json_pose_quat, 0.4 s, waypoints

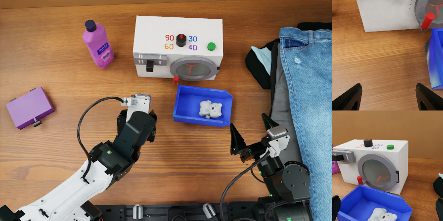R 232 -190 196, 95 30 -6, 30 -95 -10, 91. L 291 91 117, 76 -15 -63, -17 -98 3, 52. Camera 28 28 894, 33 -1 -95, -2 -100 0
{"right": {"position": [0.232, -0.190, 0.196], "rotation": [0.139, -0.724, -0.077, -0.672], "gripper": 0.091}, "left": {"position": [0.291, 0.091, 0.117], "rotation": [0.051, 0.899, -0.073, 0.428], "gripper": 0.052}}

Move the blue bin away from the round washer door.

{"left": {"position": [0.323, 0.030, 0.103], "rotation": [0.031, 0.943, -0.069, 0.325], "gripper": 0.040}}
